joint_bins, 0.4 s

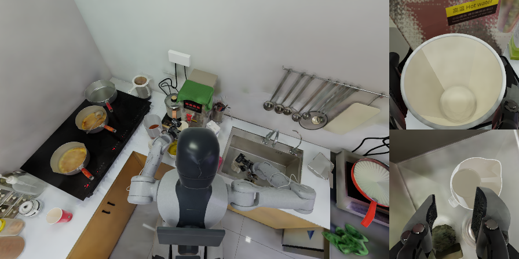R joints -47 7 9 -111 -40 -16 4, 305 -368 -4, 43 41 -80, 77 -63 9, 40. L joints 76 -76 -76 -109 72 -17 -36, 521 89 169, 79 -54 -29, -58 -81 -8, 94. Camera -168 8 1314, 50 -1 -86, 3 -100 3

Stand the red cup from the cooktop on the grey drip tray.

128 128 128 128 128 128 128 86 130 128 129 132 131 128 135 194
